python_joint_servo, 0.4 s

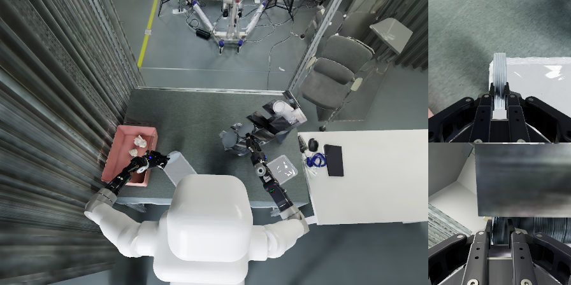R joints -12 -34 28 -100 -2 9 -8, 506 -221 257, 96 29 1, 18 -58 -79, 23. L joints -28 46 -51 -77 -43 -26 -22, 444 238 82, 45 -54 -71, -77 -64 -1, 15. Camera -15 -25 1223, 44 -1 -90, 1 -100 2
right.servo_j([-0.215, -0.587, 0.493, -1.741, -0.034, 0.154, -0.143])
right.gripper.move(0.023)
left.servo_j([-0.493, 0.807, -0.886, -1.345, -0.748, -0.462, -0.391])
left.gripper.move(0.015)

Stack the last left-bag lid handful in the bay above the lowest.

right.servo_j([-0.197, -0.600, 0.484, -1.759, -0.038, 0.153, -0.143])
right.gripper.move(0.024)
left.servo_j([-0.495, 0.809, -0.893, -1.350, -0.744, -0.456, -0.389])
left.gripper.move(0.000)
